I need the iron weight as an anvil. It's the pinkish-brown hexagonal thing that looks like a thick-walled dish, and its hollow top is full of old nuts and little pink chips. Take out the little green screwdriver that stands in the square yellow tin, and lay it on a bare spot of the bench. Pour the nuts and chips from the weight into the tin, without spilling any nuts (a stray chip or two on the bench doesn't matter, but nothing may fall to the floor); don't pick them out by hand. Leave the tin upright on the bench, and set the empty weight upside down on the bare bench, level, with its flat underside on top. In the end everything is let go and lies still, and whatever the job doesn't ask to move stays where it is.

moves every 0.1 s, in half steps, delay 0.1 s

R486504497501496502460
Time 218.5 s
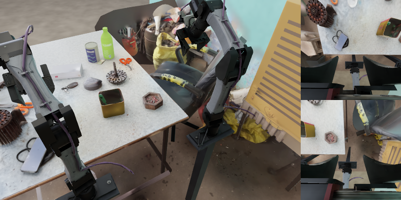C543 R549635479475587542586501551087 L398633390474587542586502550087

R472510495502492504460
R447518488503486507460
R429520480505482511481
R428516474505482513489
R427514470504482514500
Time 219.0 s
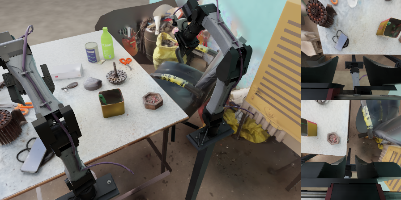C543 R540640478469586541581501559030 L398633390474587542586502550087

R422516470504482516500
R418518470503480516500
R441512473501486513500
R441512473501486513500
R431512475503484516500
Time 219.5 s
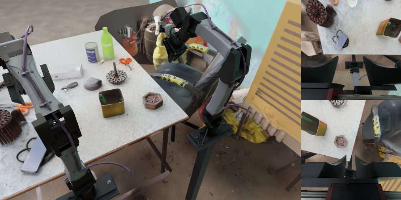C543 R525645475458582538572504570029 L398633390474587542586502550087

R420516471503480516500
R443512472501486513500
R441512473501484513500
R433516474501482513500
R420520471500478515500
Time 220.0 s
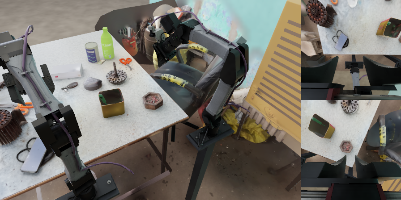C543 R511649472448577536562505578029 L398633390474587542586502550087

R440520476498484510500
R440526476497484508500
R429528476498482510500
R418532471498478512500
R440528476496482506500
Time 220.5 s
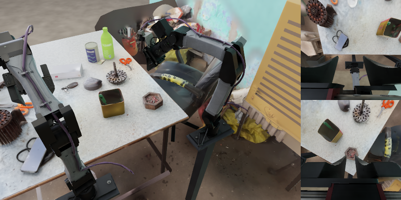C543 R496652469437571531550506586029 L398633390474587542586502550087

R442528475496482506500
R431526475499480509500
R418532471500476511500
R441530473498480505500
R442530475500478504500
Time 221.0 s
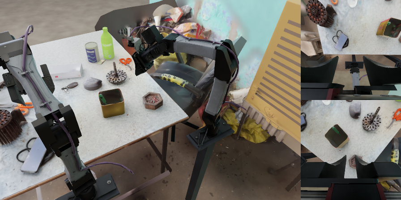C543 R482658465430567524539508592029 L398633390474587542586502550087

R433526474501476508500
R418530471504472509500
R441528473500478506500
R439526474503476507500
R431520475504476509500
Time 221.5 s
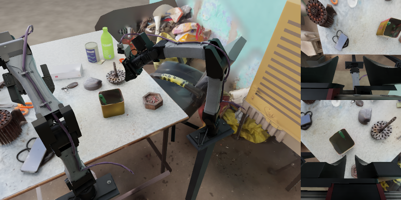C543 R469663462424563516527508596029 L398633390474587542586502550087

R420530471504472509500
R437520474503476507500
R432506479505476511500
R422494481507474517500
R418498480508472518500
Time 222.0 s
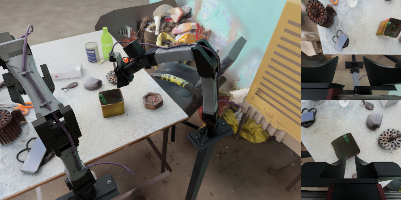C543 R457671458420560507514507599029 L398633390474587542586502550087

R434502478505476513500
R448502481505478511500
R453496485506478515500
R458494487506480515500
R464496487505482511500
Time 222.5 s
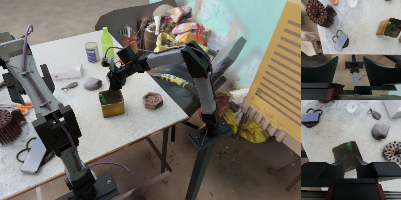C543 R447676456416555499502505600029 L398633390474587542586502550087

R470496486504484509500
R471494488504484509500
R474492489505484511500
R476494490505486511500
R481498491504486509500
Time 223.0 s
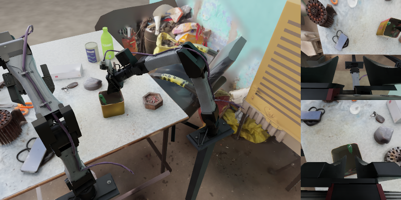C543 R444679455415552494495503600029 L398633390474587542586502550087

R487502490500488506500
R492506490499490503500
R495504493499494503500
R496500495
R496502495
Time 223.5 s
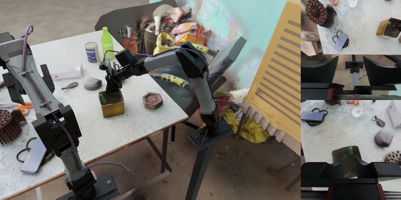C543 R442678455414550492492502600029 L398633390474587542586502550087

R496502495
R497504497
R497504499
hold
hold
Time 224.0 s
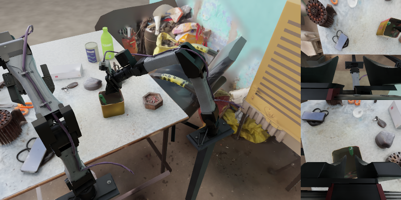C543 R442679454414549490490502599029 L398633390474587542586502550087

hold
hold
R496504500
R489510500
R482522499500504500500
R478528499500506500500
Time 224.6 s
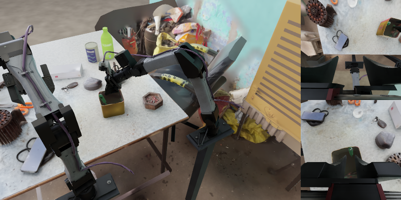C543 R441680454413549490490502599029 L398633390474587542586502550087

R481520495502506499500
R483518496499508498500
R485514500500508500500
R486512502500510500500
R487512499497510499500
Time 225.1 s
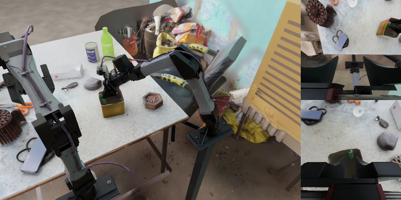C543 R437685454413548491490500600029 L398633390474587542586502550087

R488510498497508499500
R489510500497508499500
R487510501497508499500
R487506501497508499500
R488500498498508501500
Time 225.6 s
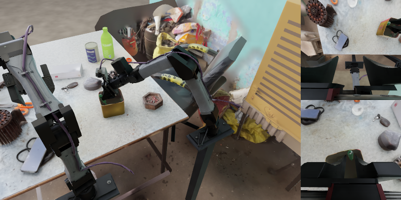C543 R436689454413549493492500600029 L398633390474587542586502550087

R489492500498508501500
R490488502499506503500
R492490501498506501500
R493490503498506501500
R492490501
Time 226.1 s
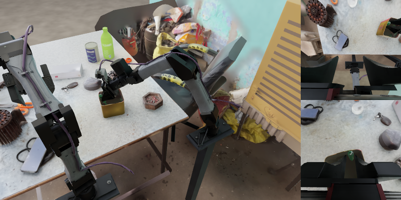C543 R435689453413549494493501600029 L398633390474587542586502550087

R494490502
R496494502
hold
hold
hold
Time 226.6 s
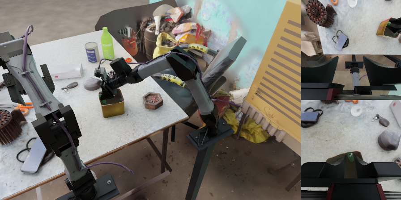C543 R434688454413548495495501600029 L398633390474587542586502550087

hold
R499500498500500500471
R500500500500500500471
R500500500500500500484
R500500500500500500484
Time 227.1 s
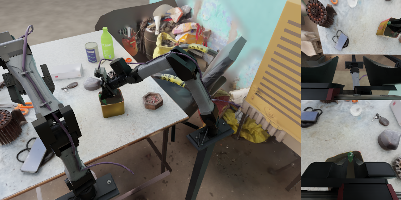C543 R434688454413549495495501600017 L398633390474587542586502550087

R500500500500500500484
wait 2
R502496499
R502494499
R504472498502498499490
R506448500505496496490
R508410499508492492490
R509372501514490492490
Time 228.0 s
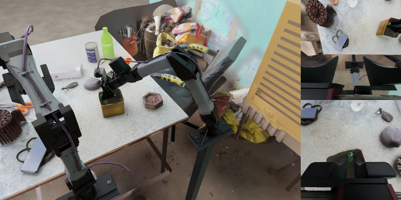C543 R437689453417556494496505600017 L398633390474587542586502550087

R507350497521486493490
R512348493526482494490
R526380478528478488490
R538418467530476483490
R549456456529474475490
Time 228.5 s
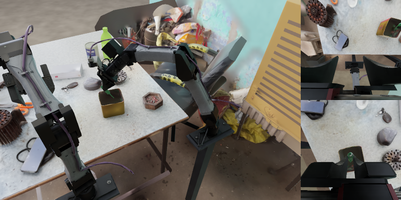C543 R442670449430571490487501599017 L398633390474587542586502550087

R553474451530474472490
R530476474524480485490
R536484476523482484490
R548488471522482475490
R536490478518484481490
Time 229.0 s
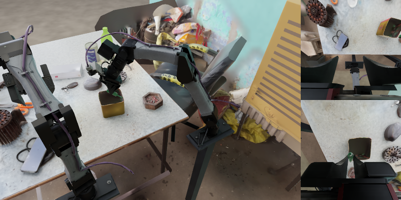C543 R453668438449585490473495596017 L398633390474587542586502550087

R531492470518480481490
R544504466519480473490
R535508474517484478490
R527522476517482478490
R533536480519482473490
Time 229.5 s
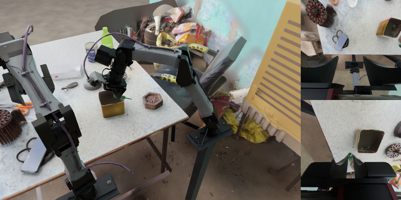C543 R462668429466594493462493592017 L398633390474587542586502550087

R533560482520480465490
R526576485520478465490
R522572495517482469490
R526578500516482467490
R530586498516482465490
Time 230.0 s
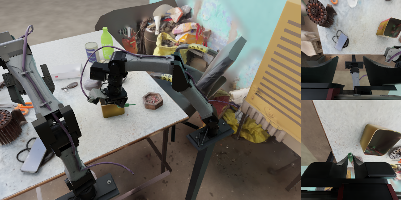C543 R467679424484599499451493587017 L398633390474587542586502550087

R531582496514482466490
R533584495514482466490
R532578498513482469490
R529572501514484470490
R525556503510488476490
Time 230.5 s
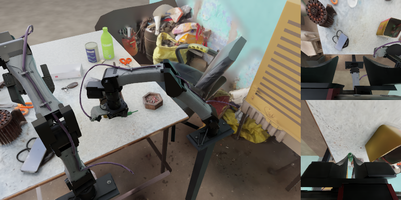C543 R470693422502600507442496581017 L398633390474587542586502550087

R523548503507490482490
R522540506506490484490
R521540504505492485490
R519540505505492485490
R517538504503492488490
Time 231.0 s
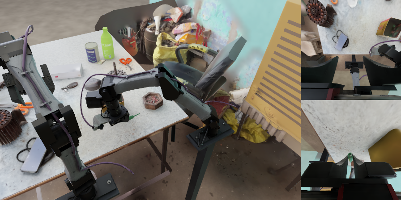C543 R472700421510599510439498579017 L398633390474587542586502550087

R517534504502492490490
R517532504502494490490
R517532504502494490490
R515530505501494491490
R517526504501494491490
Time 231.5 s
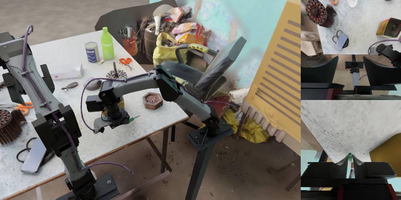C543 R472704421511599511438498579017 L398633390474587542586502550087

R517520504501494491490
R515518505501494493490
R515516505501494493490
R515516505501494493490
R512510503501496493490
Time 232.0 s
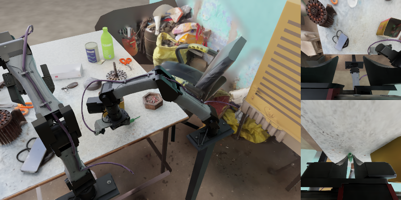C543 R473706422513598512438499578017 L398633390474587542586502550087

R505504502
hold
hold
hold
hold
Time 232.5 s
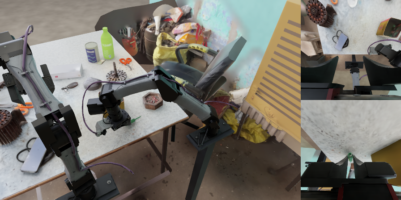C543 R474707422514598512436499577017 L398633390474587542586502550087

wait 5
R500498500501500502514
R500498500499500503509
R500490500500500500507
R502484499
R502462504499502503500
R494442507499504507500
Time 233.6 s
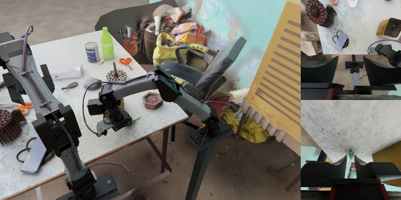C543 R475706422517598513436501577026 L398633390474587542586502550087

R505432528497514514500
R512430549497524523500
R529436568494532526500
R540444579494540526500
R540458564492536523500
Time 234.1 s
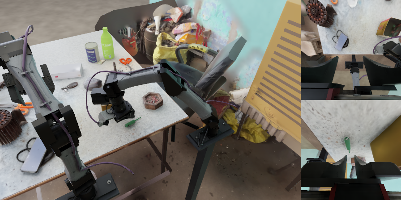C543 R479698430512599511443497582026 L398633390474587542586502550087

R541468556491536521500
R543470556490538524500
R539468551491536521500
R541464556492536523500
R540466559491536525500
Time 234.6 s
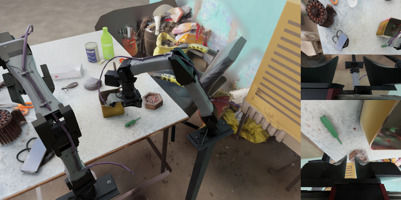C543 R487695444503600507464494593026 L398633390474587542586502550087

R540470553492534523500
R540468555492536523500
R541470556491536525500
R536472550492534523500
R537470552493534525500
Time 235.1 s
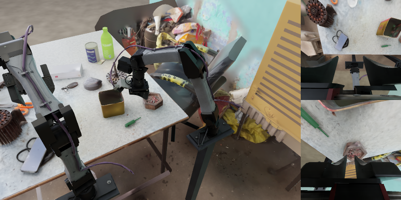C543 R495692457493600505485494599026 L398633390474587542586502550087

R533472547493532525500
R533472542492530523500
R524474531493524520500
R518478523495520519500
R514482518494518518500
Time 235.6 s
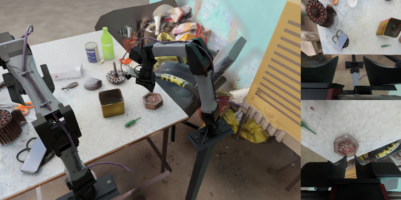C543 R502689468485599505504496600026 L398633390474587542586502550087

R514482518494520518500
R513482514496518517500
R511482511498516516500
R508480510497514514500
R508480508497512514500
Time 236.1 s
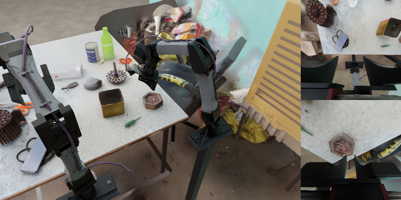C543 R504689472481598504512498599026 L398633390474587542586502550087

R505484507497514514500
R505488507498516516500
R505486502497514514500
R504484500498512512500
R501480497498508512500
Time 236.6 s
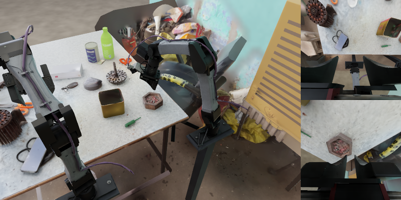C543 R505690474478598505518499598026 L398633390474587542586502550087

R501480497500506511500
R501480497500506511500
R501482497500506511500
R499484498499506509500
R499492498
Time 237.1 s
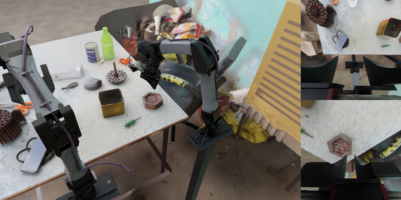C543 R505688474475597505520500598026 L398633390474587542586502550087

hold
hold
hold
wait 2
R499512503
R499524503
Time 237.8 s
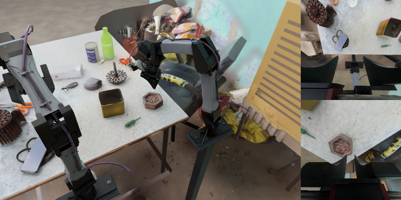C543 R505688474473596505521501598026 L398633390474587542586502550087

R501536502
R501540502
R501540502
R503536501
R504536498496498495500
